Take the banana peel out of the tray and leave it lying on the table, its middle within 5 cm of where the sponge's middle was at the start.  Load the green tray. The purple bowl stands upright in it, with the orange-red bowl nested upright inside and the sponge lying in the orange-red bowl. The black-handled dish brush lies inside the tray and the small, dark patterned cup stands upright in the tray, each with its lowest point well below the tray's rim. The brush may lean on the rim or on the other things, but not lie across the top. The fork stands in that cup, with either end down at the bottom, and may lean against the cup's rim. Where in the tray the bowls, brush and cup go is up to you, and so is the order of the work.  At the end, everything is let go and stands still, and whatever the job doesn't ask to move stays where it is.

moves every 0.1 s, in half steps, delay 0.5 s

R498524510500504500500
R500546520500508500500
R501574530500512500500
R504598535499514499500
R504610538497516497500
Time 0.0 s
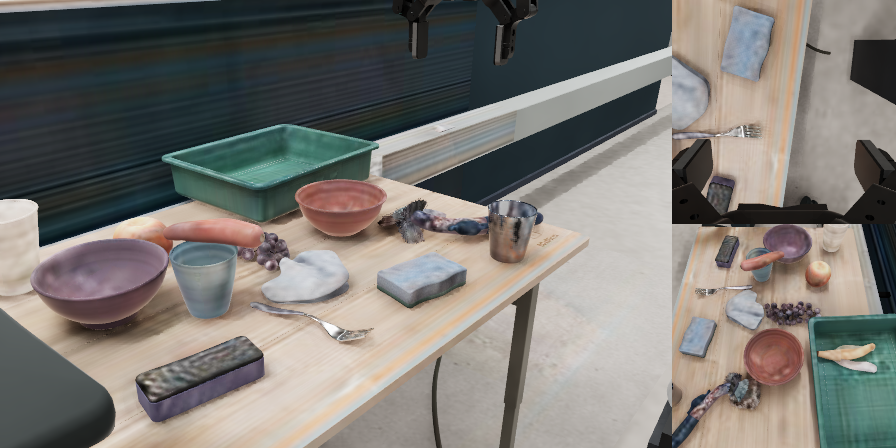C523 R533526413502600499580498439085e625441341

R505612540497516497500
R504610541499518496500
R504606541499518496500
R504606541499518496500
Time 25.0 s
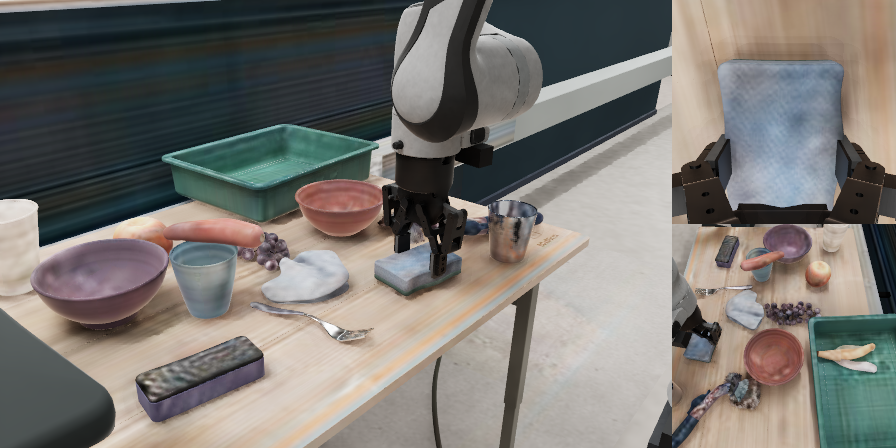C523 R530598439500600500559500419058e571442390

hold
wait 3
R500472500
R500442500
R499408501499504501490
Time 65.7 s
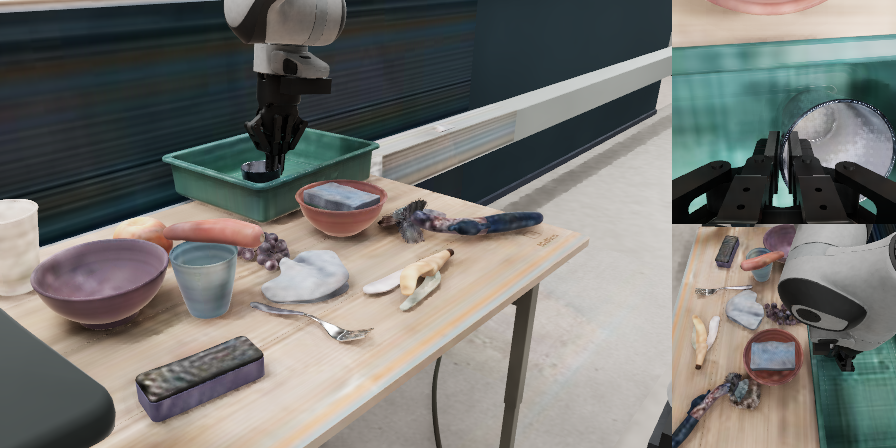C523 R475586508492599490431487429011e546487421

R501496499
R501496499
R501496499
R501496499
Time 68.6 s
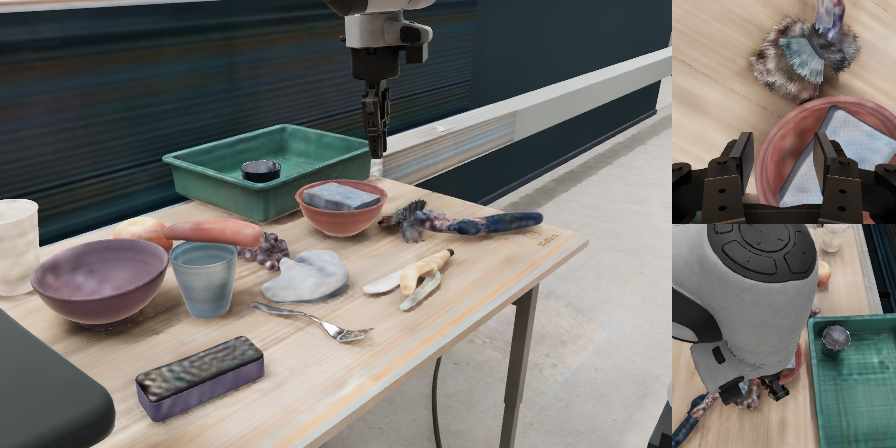C523 R521573492506600493479495402040e566452405

R597504462507464493508
R595504463507464493507
R590508466507466493500
R580510470506470494500
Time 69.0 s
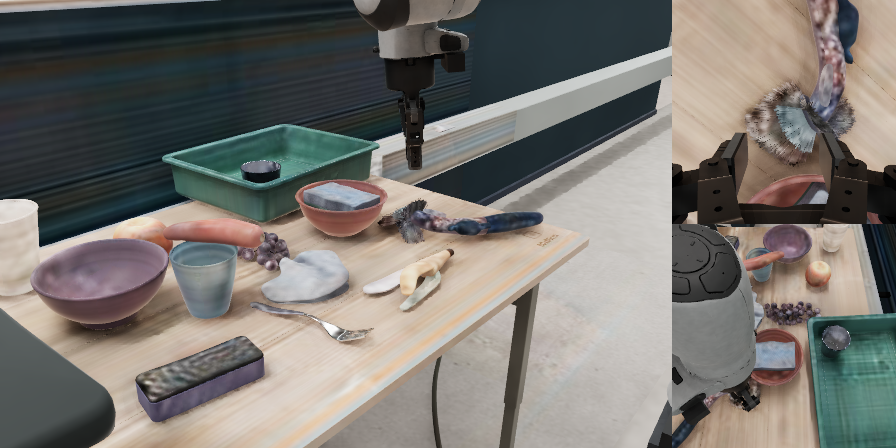C523 R535576487510599496496497400044e571447400

R563510475506474494500
R541502485504482496500
R530506493506486497500
R521508499506488497500
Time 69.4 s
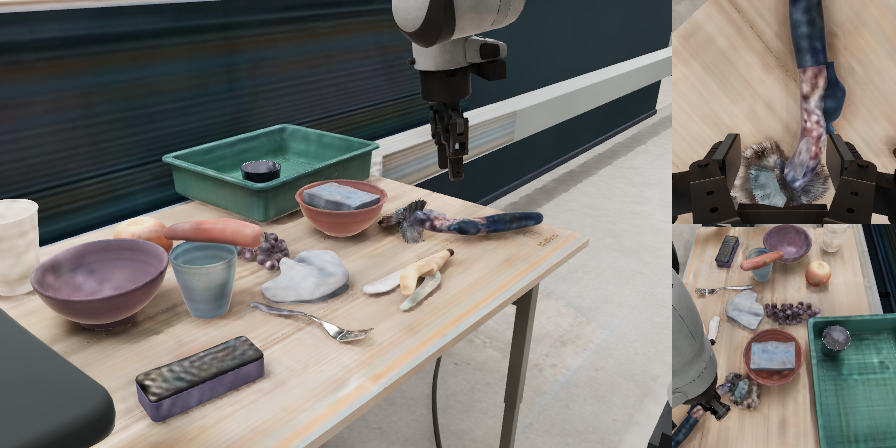C523 R549578481514599500512498401052e576443397

R521512502506490497500
R521514502503490497500
R520514503503492497500
R520514506503492497500
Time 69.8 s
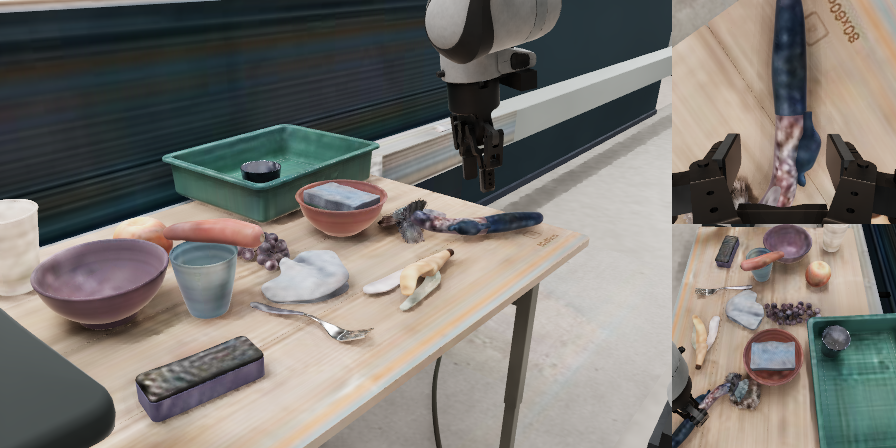C523 R558581477515599502522499403052e580441395

R517514509504492496500
R515516510504492496500
R511518511504494496500
R510516513503494497500
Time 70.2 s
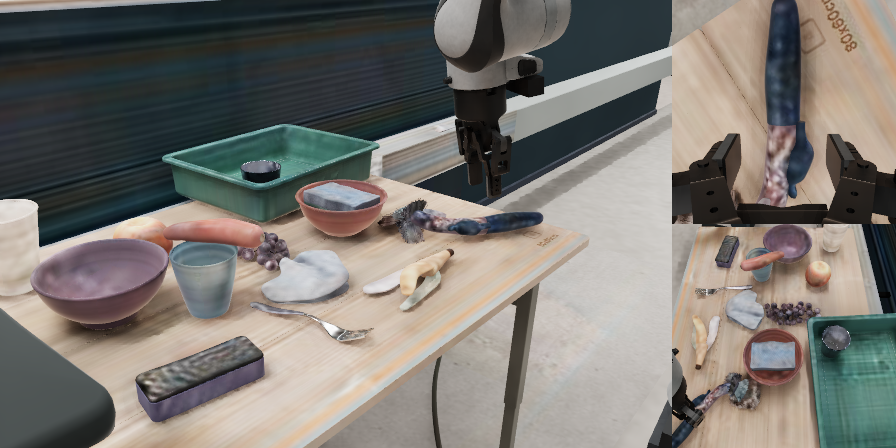C523 R560583476515599504525500403052e580441395

R508514514503494497500
R507510516503494497500
R505508514503496497500
R504508513503496497500
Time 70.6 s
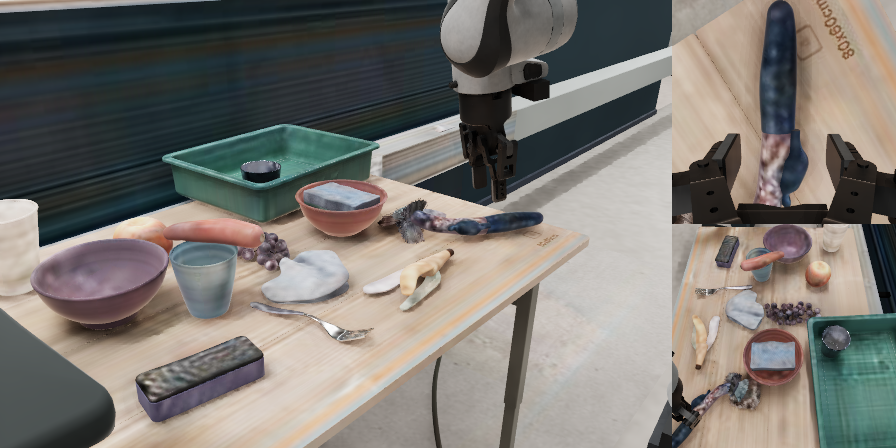C523 R561584475515599504526500404052e580441395

R504508513501496496500
R506508511
R503506511
R500502511
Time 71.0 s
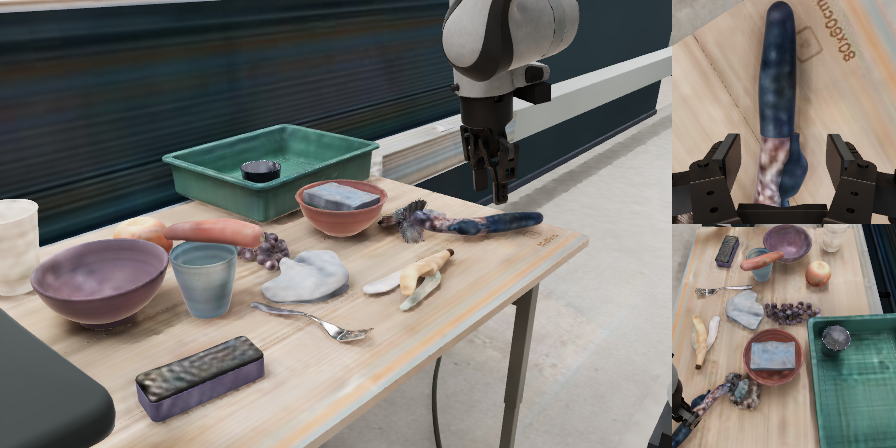C523 R562585475515599504527500404052e580442395

R498500510
R497498508
R499498504
hold
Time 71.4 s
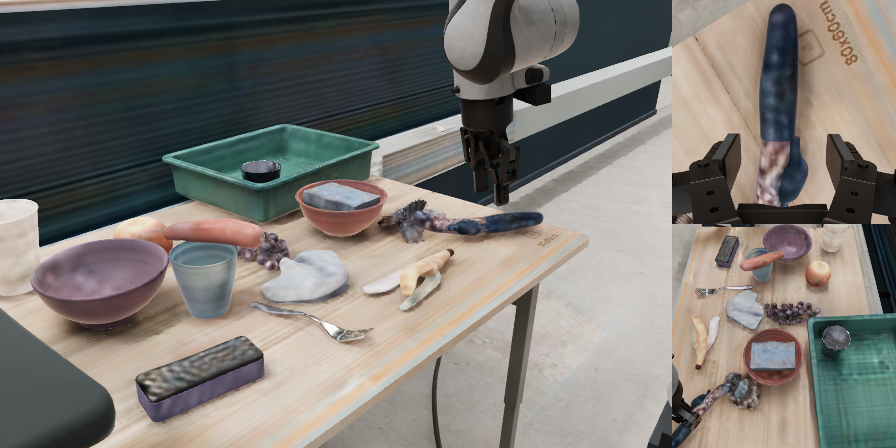C523 R562586476516599505528500404052e580442396

hold
hold
hold
hold
